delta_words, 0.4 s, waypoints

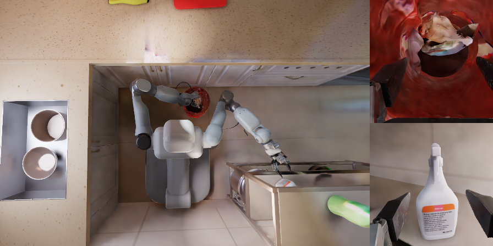R 717 1239 -239, 51 4 -86, -86 -1 -51, 68. L 144 1652 331, 29 94 17, 53 0 -85, 78. Camera 1942, 4 100 8, 100 -4 0

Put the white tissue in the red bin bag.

R right 0 open 1 L left 5 up 37 near 4 tipaway 0 open 1
